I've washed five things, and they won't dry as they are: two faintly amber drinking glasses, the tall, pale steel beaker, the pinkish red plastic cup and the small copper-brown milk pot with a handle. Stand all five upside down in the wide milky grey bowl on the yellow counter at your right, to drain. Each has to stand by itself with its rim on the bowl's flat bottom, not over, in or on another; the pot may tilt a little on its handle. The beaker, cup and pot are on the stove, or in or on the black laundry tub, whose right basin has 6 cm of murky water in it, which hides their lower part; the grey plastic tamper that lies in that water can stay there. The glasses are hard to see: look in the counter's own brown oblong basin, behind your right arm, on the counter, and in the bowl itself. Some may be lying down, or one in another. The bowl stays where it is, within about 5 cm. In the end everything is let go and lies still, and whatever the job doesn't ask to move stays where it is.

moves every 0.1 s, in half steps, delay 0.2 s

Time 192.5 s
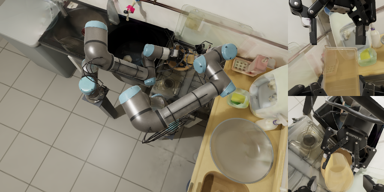C573 R578751388478589540473455585088 L579763393596529495484537408065

R495522507501500502460
R496514504501500502460
R497508504501500502460
R499506503
R498504501500500500460
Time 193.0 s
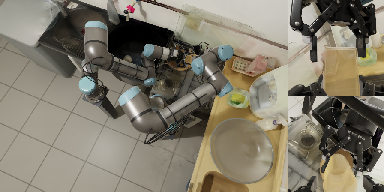C573 R577754390477589540473455585083 L579763393596529495484537408065

R498504501500500500460
R498504501500500500460
R500502500500500500460
R499502498498500501460
hold
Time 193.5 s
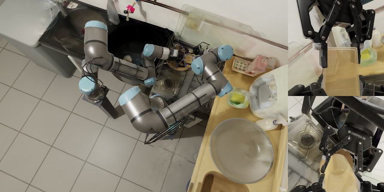C573 R577755390477589540473455585059 L579763393596529496485537408065

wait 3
L501498497500500500524
L501498497500500500524
L499498498500500500524
L499498498500500500524
R511504486 L482494500500500500524
